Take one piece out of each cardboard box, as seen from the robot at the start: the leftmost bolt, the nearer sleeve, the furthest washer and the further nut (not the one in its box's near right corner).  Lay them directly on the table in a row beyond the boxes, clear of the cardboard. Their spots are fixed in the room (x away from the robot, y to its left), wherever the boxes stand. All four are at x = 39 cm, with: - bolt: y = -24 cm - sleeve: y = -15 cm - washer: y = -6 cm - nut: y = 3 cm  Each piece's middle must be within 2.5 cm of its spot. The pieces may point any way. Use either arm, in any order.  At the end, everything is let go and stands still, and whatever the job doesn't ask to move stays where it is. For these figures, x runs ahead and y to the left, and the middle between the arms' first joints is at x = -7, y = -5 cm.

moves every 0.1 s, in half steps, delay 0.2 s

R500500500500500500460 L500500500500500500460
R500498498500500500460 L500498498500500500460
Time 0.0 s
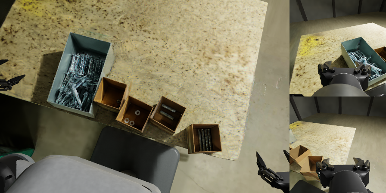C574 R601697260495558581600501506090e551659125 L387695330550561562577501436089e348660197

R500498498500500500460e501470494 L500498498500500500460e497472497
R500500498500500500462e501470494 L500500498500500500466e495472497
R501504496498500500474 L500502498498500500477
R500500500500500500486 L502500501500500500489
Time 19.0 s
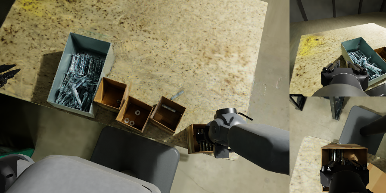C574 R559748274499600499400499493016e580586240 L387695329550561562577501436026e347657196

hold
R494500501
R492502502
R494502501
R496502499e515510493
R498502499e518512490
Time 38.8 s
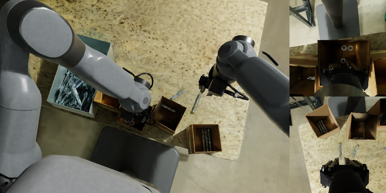C574 R558718315499600500409499541021e576584243 L491749302500600502410499543028e444600313

L503506497
L502506500e469538524
L502506500e457548528
L505506495
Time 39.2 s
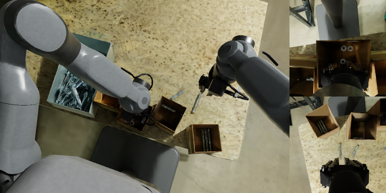C574 R558718315499600500409499541021e576584243 L491751302500600502410499543028e440606317

L500500500500500500500
hold
L500498500
L500496498
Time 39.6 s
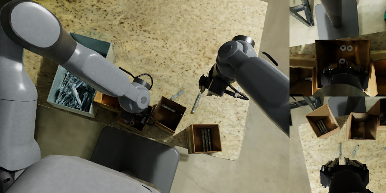C574 R558718315499600500409499541021e576584243 L491751302499600502410499543028e435611320

hold
L500500498
hold
L500502500500500500471e480524511
L500502500500500500471e480522511
L501500496498498499482
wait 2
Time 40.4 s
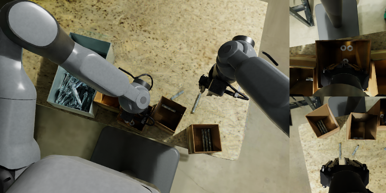C574 R558718315499600500409499541021e576584243 L491751302500600502410499543000e433613322

hold
L497452497
L496404493
L503382493
L498384490e438450479
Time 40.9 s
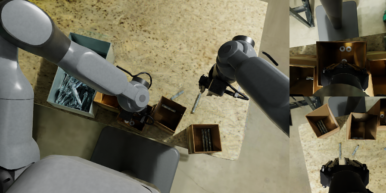C574 R558718315499600500409499541021e576584243 L490745301499600501409498542000e429610321

L507390504e444464480
L522396517
L544414549
L560428574
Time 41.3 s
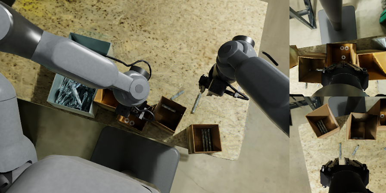C574 R558718315499600500409499541021e576584243 L490722300499600501410498543000e419599316

L567436585
L567436585
L543460554e515508505
L518484523e504510507
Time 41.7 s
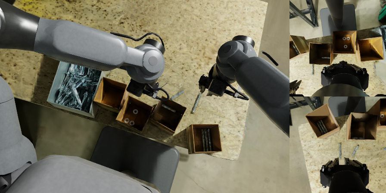C574 R558718315499600500409499541021e576584243 L500708313499600501410499543000e420595314

hold
hold
hold
L494504493500500500540
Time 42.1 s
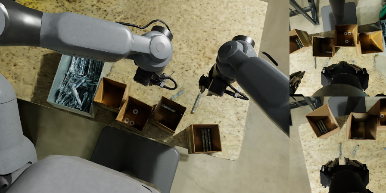C574 R558718315499600500409499541021e576584243 L504705318500600502410499543000e422596314

L488510484500500500540
L484516477500502500533
L482516477500502500514
L480516476e486516509
L480516476e486518509
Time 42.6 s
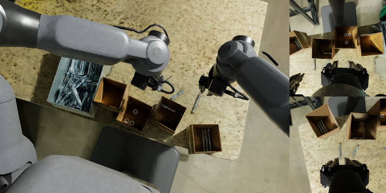C574 R558718315499600500409499541021e576584243 L502706315500600502410499543039e420596314

L484516473
L484514477
L485514479
L485514481
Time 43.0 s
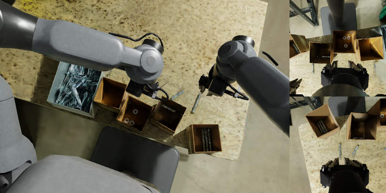C574 R558718315499600500409499541021e576584243 L499709311500600502410499543041e418598315

L486512483
L486510485
L489510486
L491510488e494514508
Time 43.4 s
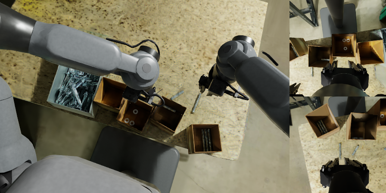C574 R558718315499600500409499541021e576584243 L496711308500600502410499543041e416599316

L491508488e494514508
L493506487
L493506489
L494506491
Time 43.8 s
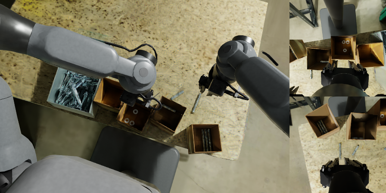C574 R558718315499600500409499541021e576584243 L494713306500600502410499543041e415600316

L492506492
L492506492
L494506491
L494506491
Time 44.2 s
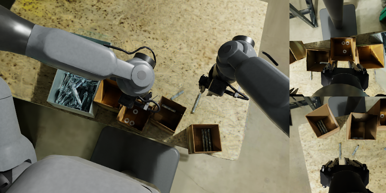C574 R558718315499600500409499541021e576584243 L493714305500600502410499543041e415601316

L492506492
L492506492
L494506491
L494506491
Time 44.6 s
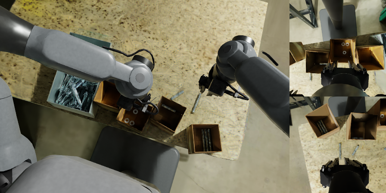C574 R558718315499600500409499541021e576584243 L492715303500600502410499543041e414601317

L492506492
L495504495
L497504497
hold
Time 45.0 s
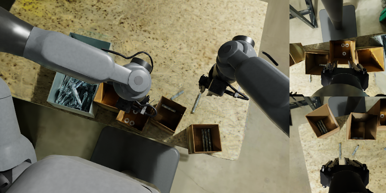C574 R558718315499600500409499541021e576584243 L491715302500600502410499543041e415601317

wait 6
L504542499498498500500e524510507
L506632499e573536522
L496698499e609562528
L480668494499502504500e593558520
L484576500e543528507
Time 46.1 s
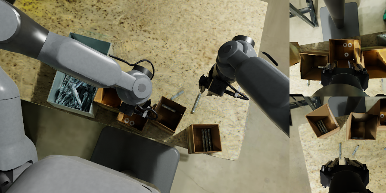C574 R558718315499600500409499541021e576584243 L493733302502600501410501543041e422605319

L495516505
L503498505
L503498505
L503498503
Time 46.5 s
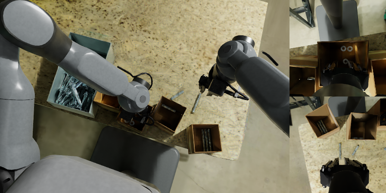C574 R558718315499600500409499541021e576584243 L491748301500600501410500544041e432611321

L503498503
L503498503
L503498503
L503498503
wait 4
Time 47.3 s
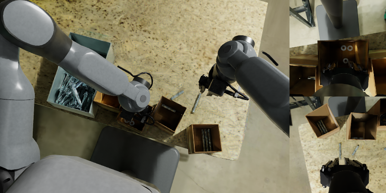C574 R558718315499600500409499541021e576584243 L491748301500600501410500543041e431612321

L496502501
L492502502
L490504502e470526513
L492504500e469536515
L498508492
L501508494
L500508498
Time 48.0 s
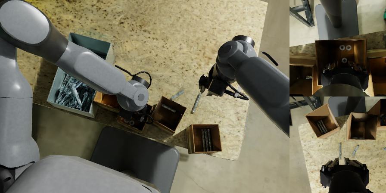C574 R558718315499600500409499541021e576584243 L490749302500600502410499543041e428615323

L500508500e482530510
L498508500e478534511
L501506496
L502504500
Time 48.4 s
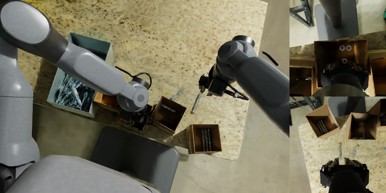C574 R558718315499600500409499541021e576584243 L490750302500600502410499544041e427618324

L500506502
L498508500e487524507
L498508500e485528507
L500500500
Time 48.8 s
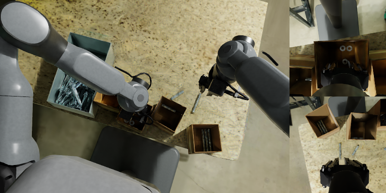C574 R558718315499600500409499541021e576584243 L490751302500600501410499544041e425621324

hold
hold
hold
L498504500
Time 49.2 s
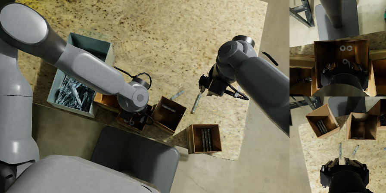C574 R558718315499600500409499541021e576584243 L490751302500600502410499544041e424623325

L498506500
L498504500500500500460
L498504500500500500460
L496504501500500500470
L498504500500500500480
L498504500500500502480
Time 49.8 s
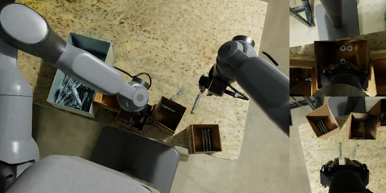C574 R558718315499600500409499541021e576584243 L490751302500600501410500544020e424623325

L498502499500500502480
L498502500e494508501
Le492508502
L498504499
hold
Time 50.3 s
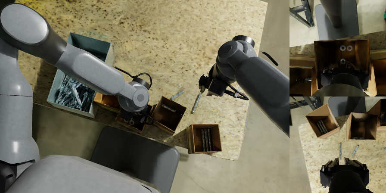C574 R558718315499600500409499541021e576584243 L490751302500600502410499544020e424624325

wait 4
L497456495
L496408491
L504382491
L502384489
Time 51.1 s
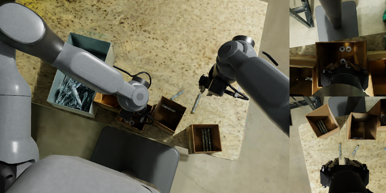C574 R558718315499600500409499541021e576584243 L489745301499600501410498543020e421621324

L511390502
L520394516
L542412548
L560428574
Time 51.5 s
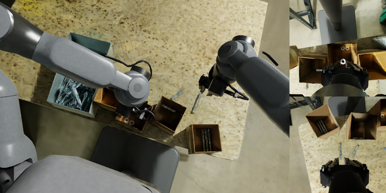C574 R558718315499600500409499541021e576584243 L490722300499600501410499544020e416608320

L566438583
L566438583
L541462552
L515486521
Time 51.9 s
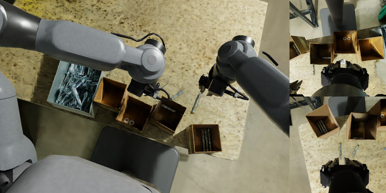C574 R558718315499600500409499541021e576584243 L501708313499600501410499544020e418603318

hold
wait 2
L505512505e503510505
L517540521500500498490e514538517
L531580538e526574531
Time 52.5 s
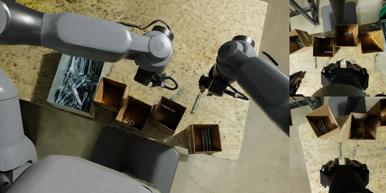C574 R558718315499600500409499541021e576584243 L505705318500600502410499543020e420604318

L537616545e535604537
L538640540e539624534
L530650532e534632525
L521646520e528624514
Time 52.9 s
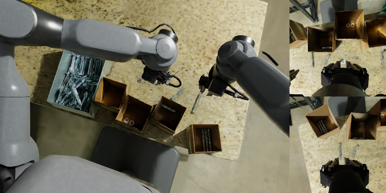C574 R558718315499600500409499541021e576584243 L511722326501600502410500544020e425619323

L510622510e522602505
L505578503e515566501
L504530501e508528498
L504504501
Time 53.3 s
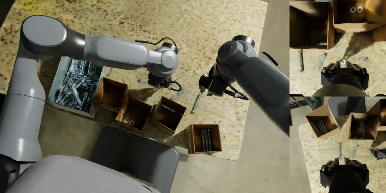C574 R558718315499600500409499541021e576584243 L514749330500600502410500544020e431640327

hold
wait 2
L502500500500500502514
L502500500500500502509
L502498500500500500507
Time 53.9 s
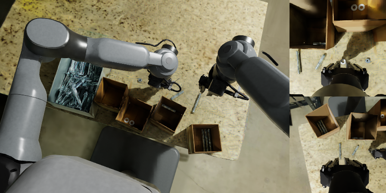C574 R558718315499600500409499541021e576584243 L514751330500600501410500543020e431643327

L500494500
L500450500
L498408500
L505386505
